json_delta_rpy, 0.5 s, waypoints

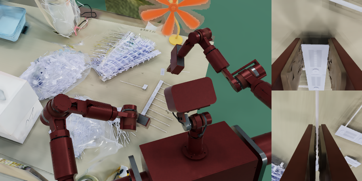R 620 -200 77, 17 25 -95, -93 36 -7, 1. L 387 56 17, 20 -19 -96, 70 72 0, 19. Camera -138 226 1161, 52 -16 -84, -29 -96 0

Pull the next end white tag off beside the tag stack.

{"right": {"position": {"x": -18.9, "y": 43.3, "z": -0.4}, "rotation": {"roll": -4.6, "pitch": -9.2, "yaw": 32.6}, "grip": 0.00}, "left": {"position": {"x": 0.1, "y": 0.0, "z": 0.0}, "rotation": {"roll": 0.0, "pitch": 0.0, "yaw": -0.1}, "grip": 0.15}}
